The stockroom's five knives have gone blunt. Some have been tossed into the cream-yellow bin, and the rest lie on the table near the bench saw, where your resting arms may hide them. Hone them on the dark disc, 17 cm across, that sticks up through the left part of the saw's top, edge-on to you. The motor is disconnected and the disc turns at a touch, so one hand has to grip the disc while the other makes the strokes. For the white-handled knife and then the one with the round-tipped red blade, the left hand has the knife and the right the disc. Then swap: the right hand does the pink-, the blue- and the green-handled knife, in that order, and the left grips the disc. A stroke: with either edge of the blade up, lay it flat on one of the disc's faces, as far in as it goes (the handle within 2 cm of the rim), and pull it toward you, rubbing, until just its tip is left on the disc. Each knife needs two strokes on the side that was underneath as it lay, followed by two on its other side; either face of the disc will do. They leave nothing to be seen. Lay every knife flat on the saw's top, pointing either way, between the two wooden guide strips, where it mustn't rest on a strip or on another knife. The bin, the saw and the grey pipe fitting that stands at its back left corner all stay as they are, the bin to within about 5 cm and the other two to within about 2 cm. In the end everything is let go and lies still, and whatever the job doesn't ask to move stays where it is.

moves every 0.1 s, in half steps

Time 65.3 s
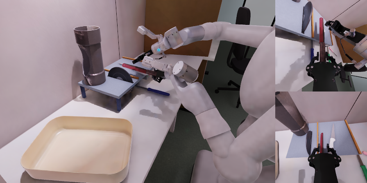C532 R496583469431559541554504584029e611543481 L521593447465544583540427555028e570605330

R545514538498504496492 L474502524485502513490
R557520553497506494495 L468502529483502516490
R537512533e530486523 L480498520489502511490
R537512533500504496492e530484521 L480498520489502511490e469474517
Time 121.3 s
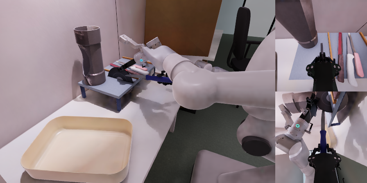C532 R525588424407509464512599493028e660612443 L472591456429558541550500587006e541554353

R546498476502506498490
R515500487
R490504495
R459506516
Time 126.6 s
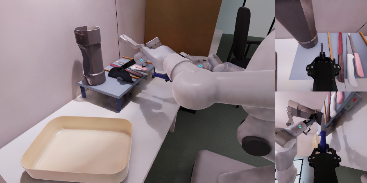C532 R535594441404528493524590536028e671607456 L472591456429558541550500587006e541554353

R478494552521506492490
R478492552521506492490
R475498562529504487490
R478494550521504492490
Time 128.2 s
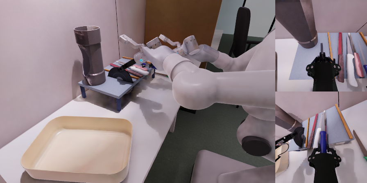C532 R518596482422557526553537576028e641592476 L472591456429558541550500587006e541554353

R476494544519500486490
R471502557524498480490
R476496544517500486490
R475494540515500487490
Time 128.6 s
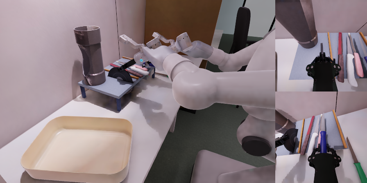C532 R514597491428562533555521581028e634586478 L472591456429558541550500587006e541554353

R474504542519500482490
R476500544517500484490
R479504530513498489490
R482508526509500491490
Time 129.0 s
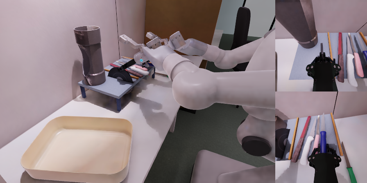C532 R510598498435565539556506582028e627581479 L472591456429558541550500587006e541554353

R486512519507500493490
R487508515506498495490
R491508513504498496490
R495502508
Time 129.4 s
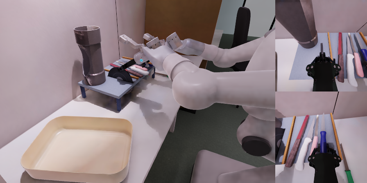C532 R508601501437566541556502583028e625579479 L472591456429558541550500587006e541554353

R494504505502500498490
R492508503
R492512505
R494510505502500498490
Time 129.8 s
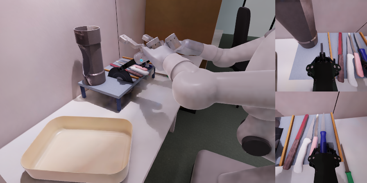C532 R507603502438566541556500583028e624579479 L472591456429558541550500587006e541554353

R496506504
hold
hold
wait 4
R500498500500500502514
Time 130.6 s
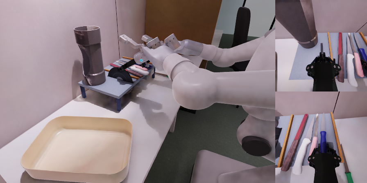C532 R506603502438566542556500583028e624579479 L472591456429558541550500587006e541554353

R500498500500500502507
R502500500500500500506
R502504500
hold
hold
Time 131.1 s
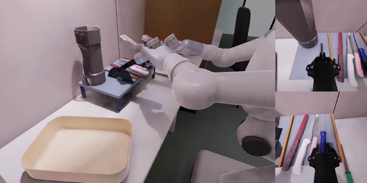C532 R506603502438566542555500583035e624579479 L472591456429558541550500587006e541554353

R506490499
R510476497
R530464499500500504500
R551458504503500508500
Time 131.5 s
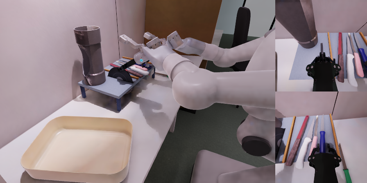C532 R510598501437565542556500583035e627579480 L472591456429558541550500587006e541554353

R567480512503500506500
R573500512
R573510512502500502500
R569518508
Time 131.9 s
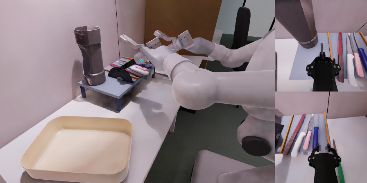C532 R524597503435562543555501583035e641582485 L472591456429558541550500587006e541554353

R569530504500498498500
R571536504
R545522504
R544526500498498496500
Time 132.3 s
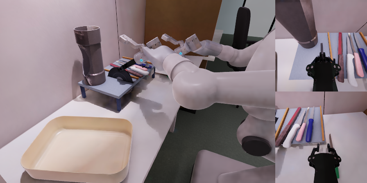C532 R535602504435564542555500584035e654583487 L472591456429558541550500587006e541554353

R552530497498496496500
R567538504498496496500
R544526502
R544526502500498496500
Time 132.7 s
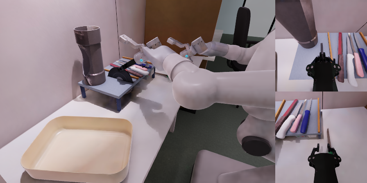C532 R545608504435565539553501585035e665580488 L472591456429558541550500587006e541554353

R554530497
R566540502499496494500
R544528502499498494500
R538522503500498496500
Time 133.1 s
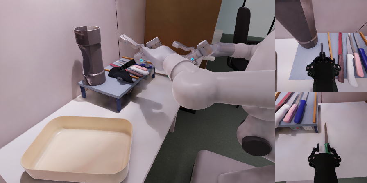C532 R555614504436567538551500586035e676576489 L472591456429558541550500587006e541554353

R538520497
R542524502500498496500
R534520499
R526516500
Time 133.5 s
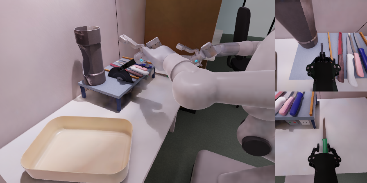C532 R562617504437568537550500586035e683570490 L472591456429558541550500587006e541554353

R518512498
R516508499500498498500
R514506499
R514506501
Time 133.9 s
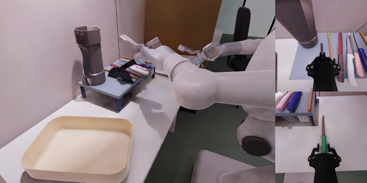C532 R565619504437569536550500587035e685567490 L472591456429558541550500587006e541554353

R512508499
R512506499
R510504499498498500500
R506502499
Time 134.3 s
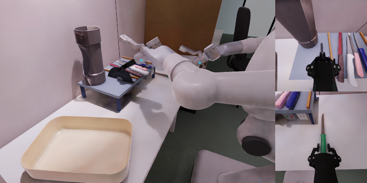C532 R567620504437569535549500587035e687564491 L472591456429558541550500587006e541554353

hold
hold
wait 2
R494510503
R491522507
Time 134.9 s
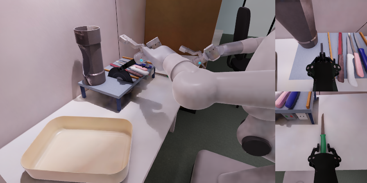C532 R567622505437569535549500587035e687565490 L472591456429558541550500587006e541554353

R491532507
R490534505
R492530503
R494526503
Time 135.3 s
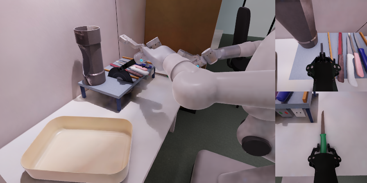C532 R565628506437569535549500587035e686569489 L472591456429558541550500587006e541554353

R496516502
R496512500
R496506500500500500464
R500504500500500498464
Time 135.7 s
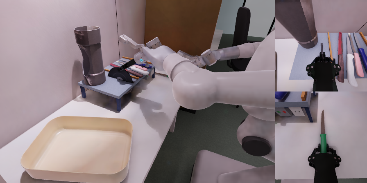C532 R565629506437569535549500587026e685571489 L472591456429558541550500587006e541554353

R502504500500500498474
R500504500500500498474
R500504500500500500474
R500494498498502502490
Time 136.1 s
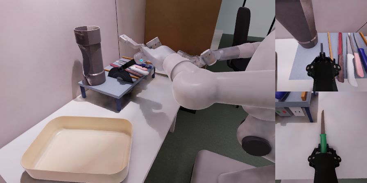C532 R565629506437569535549500587026e685571489 L472591456429558541550500587006e541554353

R500484496
R491466491495504512490
R485450489494508523490
R484448483490510527490
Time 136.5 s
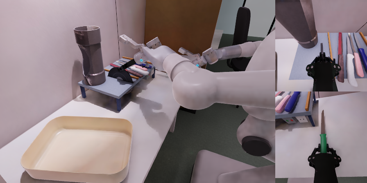C532 R563622504431564535552510585026e687569489 L472591456429558541550500587006e541554353

R482450479486510529490
R482450475485510531490
R482450473485510531490
R479454466483506530490
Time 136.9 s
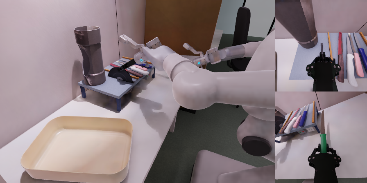C532 R559613499421551534554531578026e690570487 L472591456429558541550500587006e541554353

R476454460481504530490
R472458452476500528490
R469462444474498528490
R467468441474496524490
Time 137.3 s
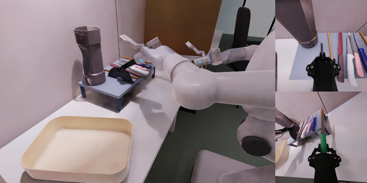C532 R553605490413541527546553571026e690575484 L472591456429558541550500587006e541554353

R466472435472492521490
R476478458481494514490
R478478456483494514490e492534481
R473478442477492516490e488540475
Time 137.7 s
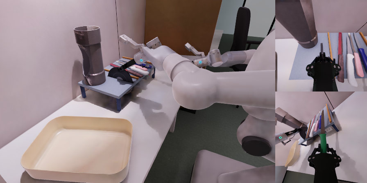C532 R549602479408535516537568563026e689581481 L472591456429558541550500587006e541554353

R478480452481492512490
R480482452481492510490
R475478440475492512490
R480482450479494512490
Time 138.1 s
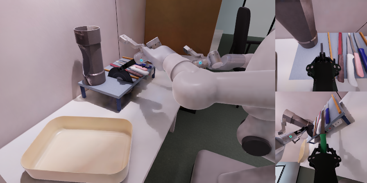C532 R545600469405531506529579553026e686587477 L472591456429558541550500587006e541554353

R482478449479492512490
R479478440475492510490
R482482451481494508490
R484478449479492508490
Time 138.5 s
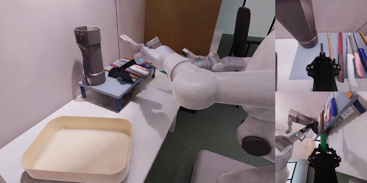C532 R541597459403526497522588542026e683593473 L472591456429558541550500587006e541554353

R482476437473492510490
R486480449481494508490
R486480449478494506490
R485474439472492506490
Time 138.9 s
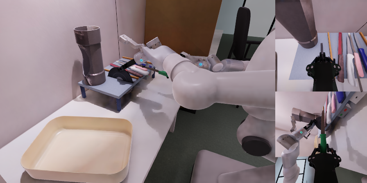C532 R539595448403521489517595527026e680597469 L472591456429558541550500587006e541554353

R488480451478494506490
R490478453478494506490e485528467
R489478447476494506490e485528463
R492482453478496504490
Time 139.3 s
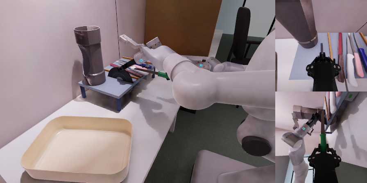C532 R536591437403516482514598512026e677602463 L472591456429558541550500587006e541554353

R495486460480496504490
R495486466484496503490
R495488470486496501490
R496490478488498501490
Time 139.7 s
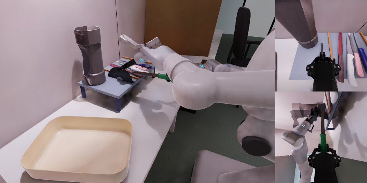C532 R536590431403513478513599501026e675605460 L472591456429558541550500587006e541554353

R496490482490498501490
R497492486494498501490
R497492488494500501490
R497490486494500503490
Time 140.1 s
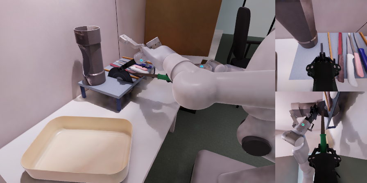C532 R535589428403512477513599496026e674606458 L472591456429558541550500587006e541554353

R499490484492498503490
R499492486494498503490
R499494492
R500496496
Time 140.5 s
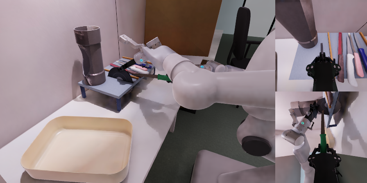C532 R535588426404510475512599494026e673607457 L472591456429558541550500587006e541554353

R498496500
hold
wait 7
R473506512
R448510525
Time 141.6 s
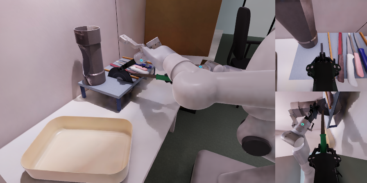C532 R532589428404510475512599494026e671607457 L472591456429558541550500587006e541554353

R435508532498500498490
R454502522
R454502522
R444508527
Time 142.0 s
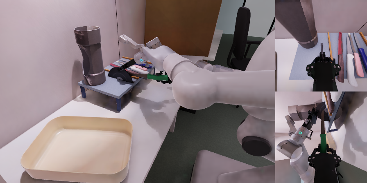C532 R521591433404511475513599493026e661607458 L472591456429558541550500587006e541554353

R433508532
R454504522
R454502520
R444508525
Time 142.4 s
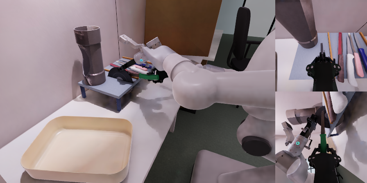C532 R510592438404511475513599493026e651607459 L472591456429558541550500587006e541554353

R433508532
R454502522
R480498506
R495498494500496502490
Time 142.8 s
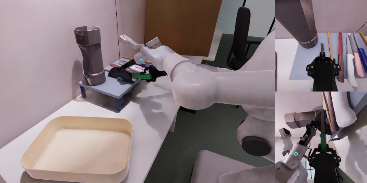C532 R503593441404510475512599493026e644605459 L472591456429558541550500587006e541554353

R497500492
R495500494500496500490
R517498484498494500490
R536494475498494500490
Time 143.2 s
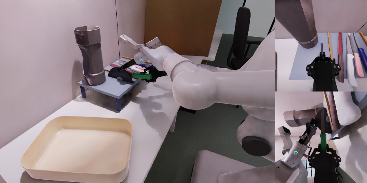C532 R504592439404509472512599493026e645605459 L472591456429558541550500587006e541554353

R555494465500492500490
R565492462500494500490
R548496474e539512487
R548498474498496498490e539510485
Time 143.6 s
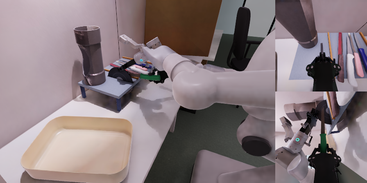C532 R514591433405509469512599493026e654607459 L472591456429558541550500587006e541554353

R556494469498494498490
R548496474
R550496474498496500490
R559494467498494500490
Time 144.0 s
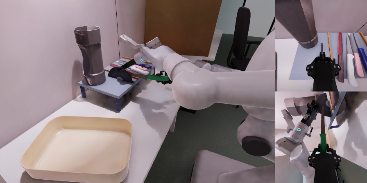C532 R524589427406509466512599493026e661608458 L472591456429558541550500587006e541554353

R546496474
R538498479500496500490
R542496476500494500490
R525500492
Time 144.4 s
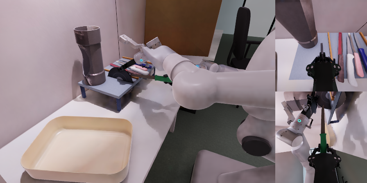C532 R532588423408508463512599493026e668607458 L472591456429558541550500587006e541554353

R501502512
R466508529
R445508539e449506496
R437506538e439506493
